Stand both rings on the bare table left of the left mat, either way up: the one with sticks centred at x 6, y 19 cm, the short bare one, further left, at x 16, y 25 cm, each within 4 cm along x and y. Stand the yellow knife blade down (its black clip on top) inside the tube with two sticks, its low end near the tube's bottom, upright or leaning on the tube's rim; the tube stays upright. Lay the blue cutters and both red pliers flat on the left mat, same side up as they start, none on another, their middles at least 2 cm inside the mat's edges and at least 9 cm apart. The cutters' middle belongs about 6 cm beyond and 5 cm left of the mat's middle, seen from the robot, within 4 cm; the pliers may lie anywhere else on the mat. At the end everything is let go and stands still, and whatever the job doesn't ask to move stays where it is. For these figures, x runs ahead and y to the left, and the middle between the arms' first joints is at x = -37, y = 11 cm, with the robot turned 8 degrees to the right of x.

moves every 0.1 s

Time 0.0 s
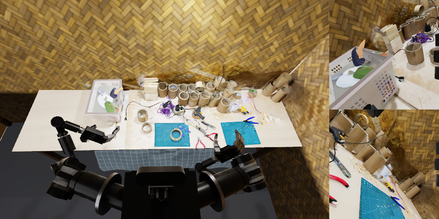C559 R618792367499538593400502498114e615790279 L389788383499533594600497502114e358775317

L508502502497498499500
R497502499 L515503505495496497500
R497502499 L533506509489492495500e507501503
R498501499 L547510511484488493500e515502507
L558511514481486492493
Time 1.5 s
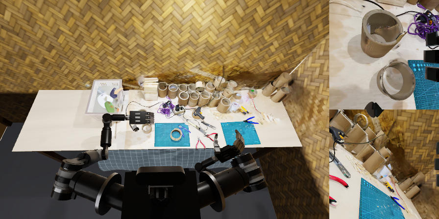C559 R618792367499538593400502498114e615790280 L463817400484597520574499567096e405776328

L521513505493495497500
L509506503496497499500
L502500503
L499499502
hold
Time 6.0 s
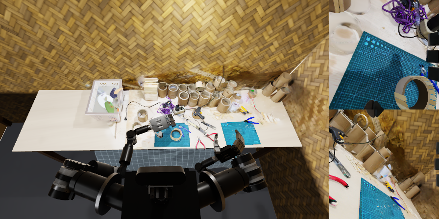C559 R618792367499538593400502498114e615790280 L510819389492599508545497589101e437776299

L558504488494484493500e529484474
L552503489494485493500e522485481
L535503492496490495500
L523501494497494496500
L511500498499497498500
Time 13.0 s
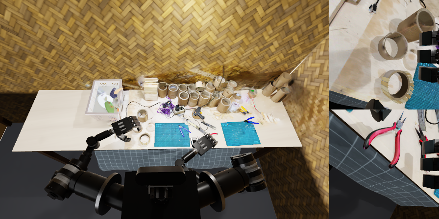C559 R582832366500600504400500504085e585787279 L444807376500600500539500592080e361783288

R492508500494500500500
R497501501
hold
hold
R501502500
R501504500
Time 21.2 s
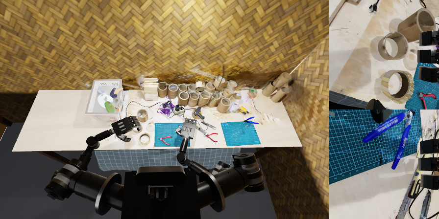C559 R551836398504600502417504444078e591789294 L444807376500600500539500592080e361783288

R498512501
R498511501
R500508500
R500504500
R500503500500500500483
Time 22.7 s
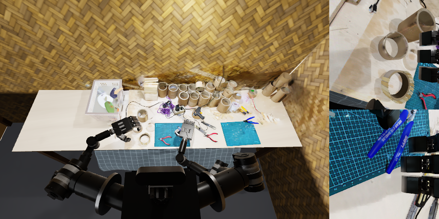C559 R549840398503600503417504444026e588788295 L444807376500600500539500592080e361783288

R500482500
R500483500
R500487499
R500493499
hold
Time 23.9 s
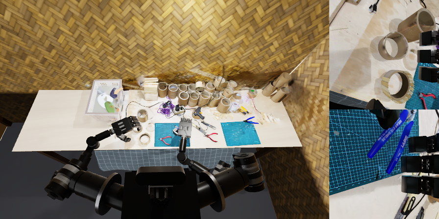C559 R541834399502600502428503431026e593789296 L444807376500600500539500592080e361783288

R449502512499472501500
R444504513499469501500
R451508512499473501500
R460512511499477500500
R475512508500485499500
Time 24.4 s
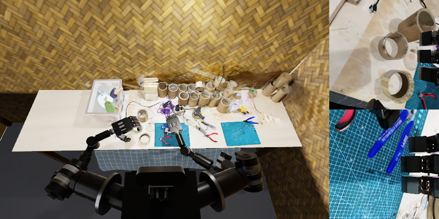C559 R515838404499600500467500406026e600788309 L444807376500600500539500592080e361783288

R487512506500492499500
R495509503500496499509
R499504501500499499509
R500499501500500500520
R500497500500500500520
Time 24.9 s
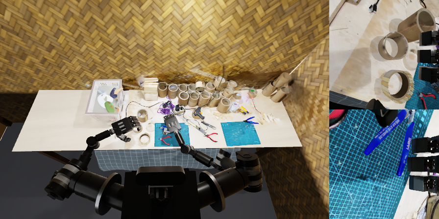C559 R513840406500600500472500404050e600787313 L444807376500600500539500592080e361783288

R500496500500500500522e498502494
R500496500500500500514e498502494
R500498499500500500510
R500498500
hold
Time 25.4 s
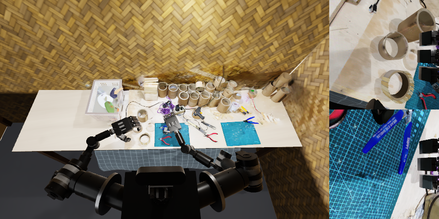C559 R513839406500600500472500404074e600787311 L444807376500600500539500592080e361783288

hold
hold
hold
R505494500500503500500
R510489499500505500500
R520480499499511501505
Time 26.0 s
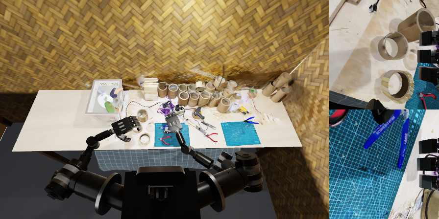C559 R518836406501600500466501406076e599788308 L444807376500600500539500592080e361783288

R529472500499516500505
R541476499498522501506
R548482498498526502506
R555496498498529502508
R557506499498531501507
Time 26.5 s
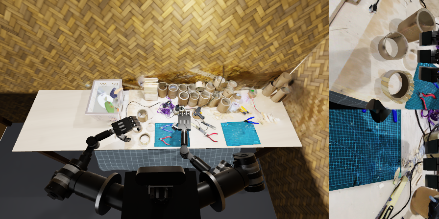C559 R542827407499600498428498430091e592789296 L444807376500600500539500592080e361783288

R553510499498528500506
R546510499498524500500
R532507500499517500500
R520504500499511500500
R509502500500505500500
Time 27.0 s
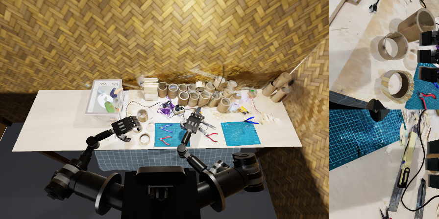C559 R561832407498600496409496458095e586787297 L444807376500600500539500592080e361783288

R502500501
hold
hold
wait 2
R500502500
R499505500
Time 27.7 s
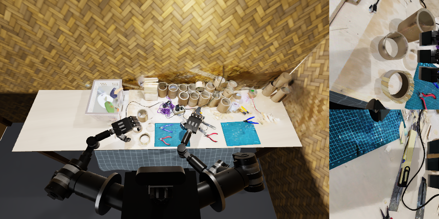C559 R561832407498600496409496458095e585787298 L444807376500600500539500592080e361783288

R498510500500499500500
R498513500
R499514500
R499513500500499500500
R500509500
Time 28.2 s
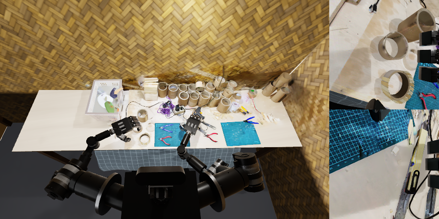C559 R560839407497600496410496457095e587787298 L444807376500600500539500592080e361783288

R501505500
R503502493501491499491
R506501486502482499491
R509503483502479498491
R508502485502479499488
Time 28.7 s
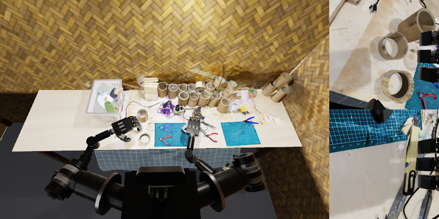C559 R560839402499600499423498436074e603790292 L444807376500600500539500592080e361783288

R505502486502479499492
R504502487501479499488
R501503487500478499492
R500503488500479499488
R502503497500475499500
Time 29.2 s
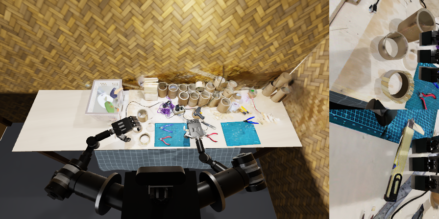C559 R559840395498600499455498411052e631786293 L444807376500600500539500592080e361783288

R504502507501471499495
R509502511502471497493
R509501510502471496500
R509501511502471497500
R507501512502470497500
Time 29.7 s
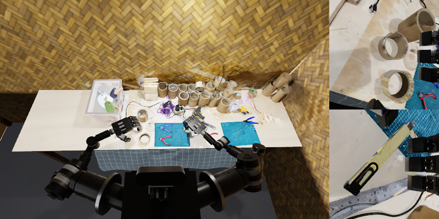C559 R560840398496600498506498400044e653771318 L444807376500600500539500592080e361783288

R503504510503482496489
R500508507503493496489
R495506505501499499495
R493504506500500500491
R496503505500500500488e491508497
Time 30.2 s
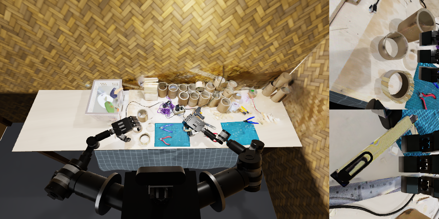C559 R559842402499600501517501401016e651769323 L444807376500600500539500592080e361783288

R498503504500500500486e492508494
R500504501500499499505
hold
R500495500
R500491500e503502491
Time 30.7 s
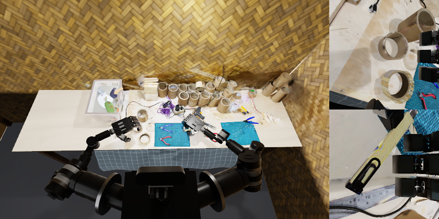C559 R558842403499600500518500402009e650771322 L444807376500600500539500592080e361783288

R501485500e506501490
R502482500
R502485500
R501489500
R501495501
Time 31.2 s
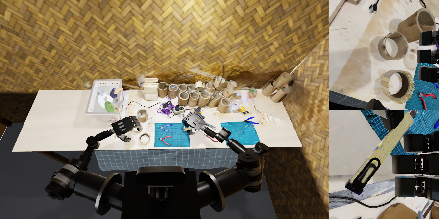C559 R558835402500600500518500402009e653770320 L444807376500600500539500592080e361783288

R500499500
hold
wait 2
R497498500503498498500 L507498501
R494497499505496495500 L515494503
R486494498512492490500 L530487507500498500494
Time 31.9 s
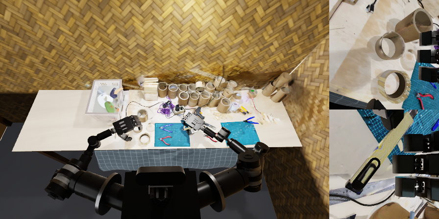C559 R556834402505600507522506403009e652769321 L448805378500600499538501593076e363783290

R480492497519488486500 L542482509500496500494
R476490496522485485500 L551479512501496500496
R474490496523484484500 L555477514502496501494
R473491497524485483500e489504507 L558475515502495501496
R472491496524485482500e488504508 L559474515502495501493e562508518
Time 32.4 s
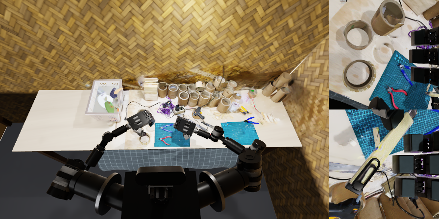C559 R544829400525583550552532421009e649769325 L476794384500600498530502595061e378785303

R473493496524486480500 L559476515502496501496e577507509
R474493498523486480500 L560478514501496500493
R473492498523486478500 L561488513501495500496
R472490499525485476500 L561496512501495500493
R468486500529483470500e460531484 L556504511500496499496
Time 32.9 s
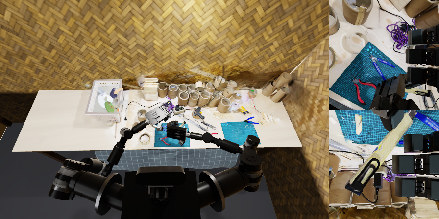C559 R533828397531554578577534446009e641770331 L507788391500600500522500598045e413784305

R463483499533480463500e447535481 L552508510500497499494
R464483501535480458500e439534484 L537508507e533488498
R469485505535482456500e435528490 L525504504500498500500e524491497
R480487507527488465500e446520492 L512501501
R488489505517493478500e463512493 L503499501
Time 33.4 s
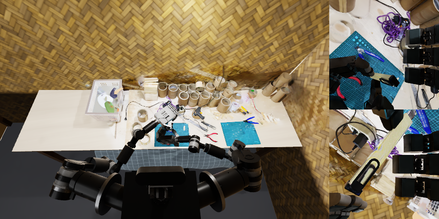C559 R518823395520503598598504480009e622780327 L521791394500600500519500598043e425779306

R494495501506497492500
hold
hold
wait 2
L501504501
L502507502
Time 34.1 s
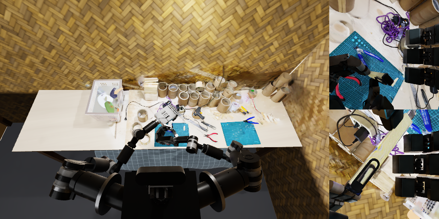C559 R517822395519500598598501481009e618781326 L521792394500600500519500598043e424779307

L503514502
L503520503
L502523503
L501522502
L500516502500500500489
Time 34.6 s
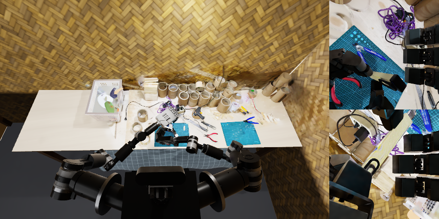C559 R517822395519500598598501481009e618781326 L523802395500600500519500598036e416779314

L500509503500500500489
L500504503500500500488
L500500504500500500484
L500500502500500500494
L500500501500500500490
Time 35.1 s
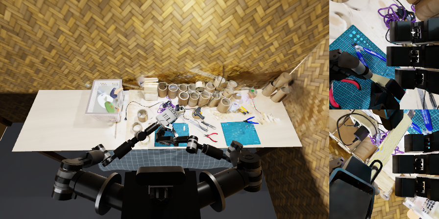C559 R517822396518499598598501482009e618781326 L523803396500600500519500598004e412777320

hold
L500499500500500500496
hold
Le497499503
Le497498504
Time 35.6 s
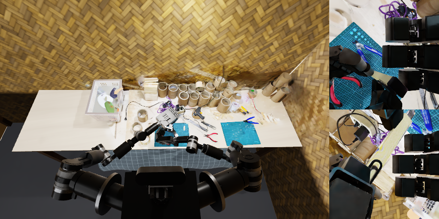C559 R517822396518499598598501482009e618781326 L523804395500600498520502598000e412777320

L499500502
hold
hold
hold
hold
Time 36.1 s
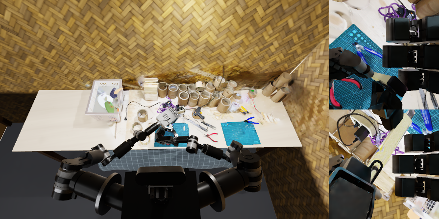C559 R517822396518499598598501482009e618781326 L523804395499600499520501598000e412777320

hold
L500500500500500500514
L500500500500500500508
L500500499500500500514
L499500498500500500511
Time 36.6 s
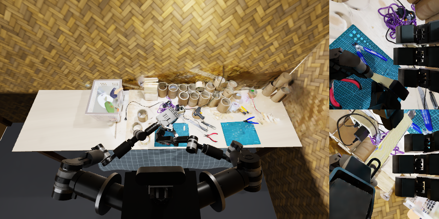C559 R517822396518499598598501482009e618781326 L523803396499600500520500598019e412777320

L499496498500500499520
L499494498500500500514
L499486499500500500509
L500479498
L500475499
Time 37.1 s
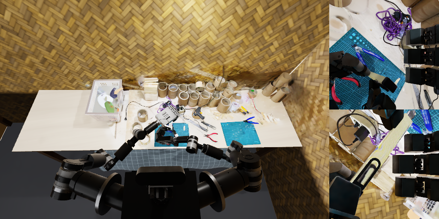C559 R517822396518499598598501482009e618781326 L523796395500600500520500598041e417779314

L500475498
L500484499e519498487
L500493500e511499492
L501500499
L500503499
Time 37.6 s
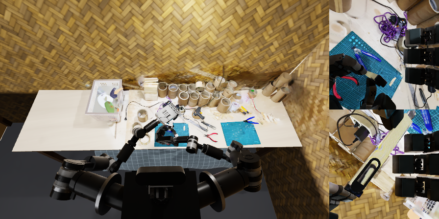C559 R517822396518499598598501482009e618781326 L523790395500600500519500598041e424779309

L499503500
hold
hold
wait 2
L500504499
L501506498
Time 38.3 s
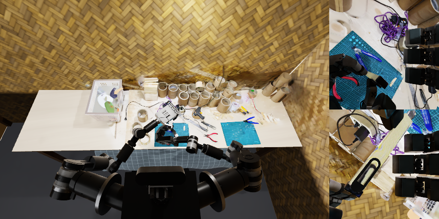C559 R517822396518499598598501482009e618781326 L522791395500600500519500598041e423779310

L501514498
L500521497
L499524498
L500522500
L500516502500500500490
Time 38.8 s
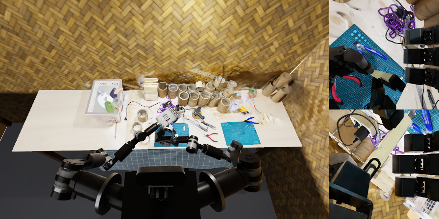C559 R517822396518499598598501482009e618781326 L523802394500600500519500598035e415779315

L499509503500500500490
L500503503500499500488e497498506
L501501503500499500485
L500501501501500501495
L500500501501500500490
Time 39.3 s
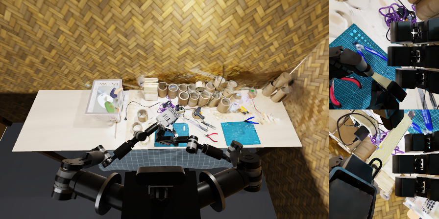C559 R517822396518499598598501482009e618781326 L523803395500600500519500598005e412778319

L500500501500500500496
L500499501500500500495
hold
hold
hold
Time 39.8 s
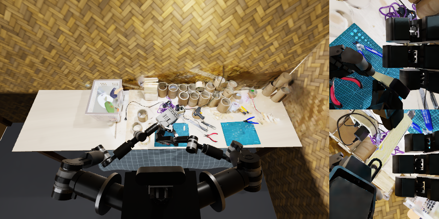C559 R517822396518499598598501482009e618781326 L523804395500600500519500598000e412778319

hold
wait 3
R500500500500500500507
R501501500500500500507
R501500499500500500518
R500500497500500500518e494507488
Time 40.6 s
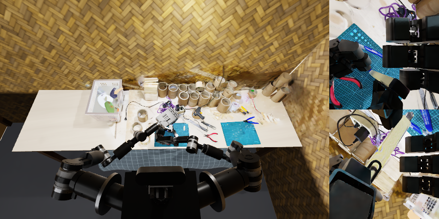C559 R518822396519499598598500481030e619781325 L523804395500600500519500598000e412778319

R499500488500501500514e493510480 L496495502
R499502479499501501508 L492489505
R506502475498505506505 L482476512
R516503476496510511500 L475466516500499500500
R532505483493515517506 L467460521500497500500e516502489
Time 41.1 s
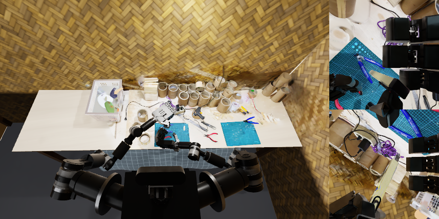C559 R522823385529508595595511470046e622786310 L515791401500600500518500598000e415779315

R546506493491520522505 L463457523e513497500
R555507497491523525505e532500445 L459467526500498501500
R556507497491524526506e529496446 L456479528
R556508496489525527506 L451490532500497501500
R555507497490524526505 L448498533500497500500
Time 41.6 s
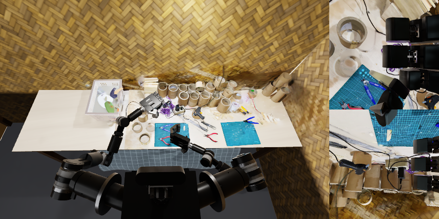C559 R549826385554544572560540431058e638784287 L492779415499600500514500599000e410778321

R555506498490524526505 L446501535500497500500
R556506498490524527505 L444502536
R555506498490524526506 L449501532500498500500e477494514
R555506498490523525505 L455501528500497500500e485495510
R555506498490524526506e525483493 L471501519
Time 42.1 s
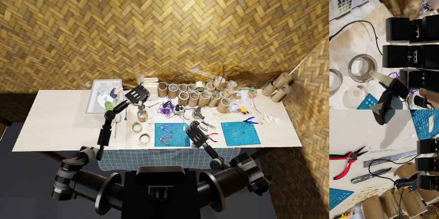C559 R578829384546581537503540408070e650778276 L466780431498600500509500600000e396776329

R556507498490524526505e523484495 L481501512
R556507499490524526505 L492500505
R554506499491524525505 L498500501
R551506498491522524505
R548506498491521522500e511488492
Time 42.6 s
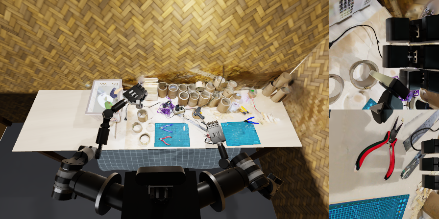C559 R605832384512599506452511413081e657771272 L463781433498600500509500600000e394775330

R534504499494515515500
R521503499496509510500
R509501499498504504500
R503500499
hold
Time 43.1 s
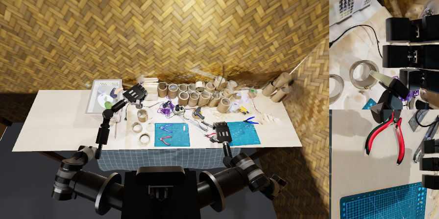C559 R614833385501600501441501419081e659769271 L463781433498600500509500600000e394775330

hold
hold
L499502499500499498500
L499504498499500496500
L499516496499500495500
L499525496499500495500
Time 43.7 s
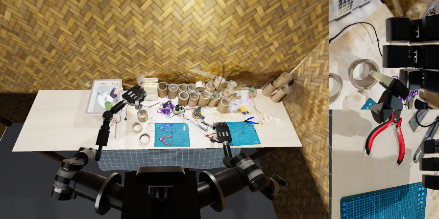C559 R614833384501600500441501419081e659769271 L462785432503600500509499600000e395777327

L501537496499500496500
L501542498
L502545497
L502545498
L502537498
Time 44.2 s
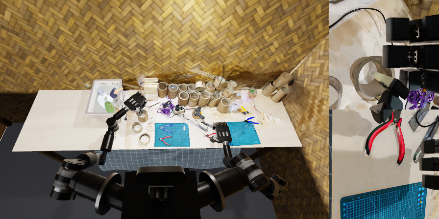C559 R613833384501600500441501419081e659769271 L462807432505600500509499600000e402780322

L502528499
L501517499499500499514
L501508499499500499509
L500502499500500500518
L500498498500500500513
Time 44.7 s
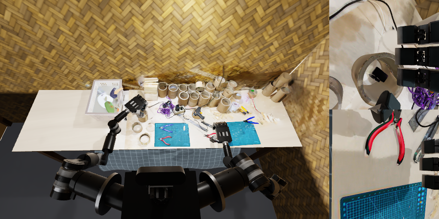C559 R613833384501600501441501419081e659769271 L462813431506600500509500600023e404780321

L500495498500500500521
L500494499500500500515
L500495500500500500510
L499496500
L500498500
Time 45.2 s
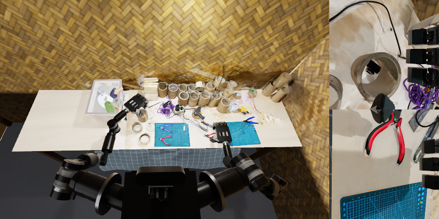C559 R613833384501600500441501419081e659769271 L462810431507600500509500600046e403780321

hold
hold
hold
R499503500 L499494500
R499505500 L500489500
R499510499 L499479498
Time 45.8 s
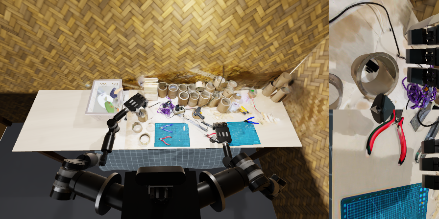C559 R613835384501600500441501419081e659769271 L462807431508600499509500600046e401781320

R498514499500501500500 L498470496
R499515500 L492470487501500502500
R499513501 L488474477501500503500
R500508501 L484482465501500504500
R500504500 L481487458501500505500
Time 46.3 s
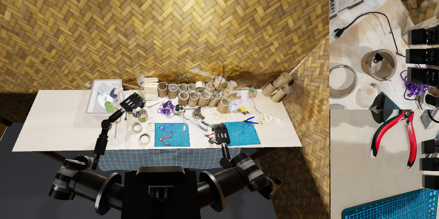C559 R613841384501600500440500420081e656772272 L458793418505600499509501600046e389784314

R500503500500500500485 L481492459501500505500
R500503500500500500485 L482492463501500504500e482508472
R500503500500500500486 L487495473e491506479
R500502500500500500482 L492498483500500502500
R500502500500500500489 L496498493
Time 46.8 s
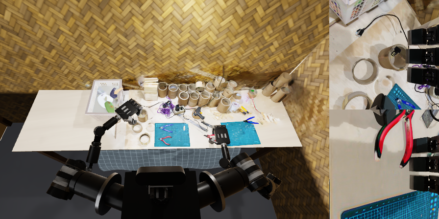C559 R613841384500600501440501420042e656772272 L452789404501600500509500600046e380787303

R500501500500500500483 L498500498
hold
hold
R500497500
R500495500
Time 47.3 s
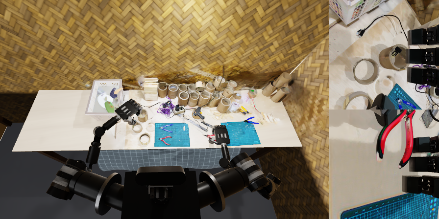C559 R613841384500600501440501420032e656772272 L451789403500600500509500600046e380787303

R500488500
R500481500
R499483499
R499487499
R500493500
